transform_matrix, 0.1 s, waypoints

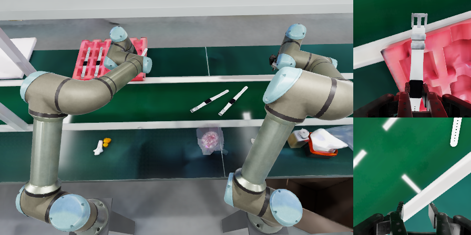R 719 -580 123, 17 -17 -97, 70 72 0, 45. L 844 227 80, 32 -10 -94, 31 95 0, 23. Camera -99 -4 1026, 51 0 -86, -2 -100 -1
right matrix: -0.697 0.696 0.172 0.719 0.674 0.718 -0.172 -0.580 -0.243 -0.004 -0.970 0.123; gripper: 0.045
left matrix: -0.895 0.308 0.324 0.844 0.290 0.951 -0.103 0.227 -0.340 0.002 -0.941 0.080; gripper: 0.023

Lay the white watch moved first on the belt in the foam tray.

right matrix: -0.703 0.691 0.169 0.719 0.671 0.723 -0.166 -0.580 -0.237 -0.003 -0.972 0.123
left matrix: -0.938 0.061 0.341 0.891 0.058 0.998 -0.018 0.362 -0.341 0.004 -0.940 0.083; gripper: 0.000
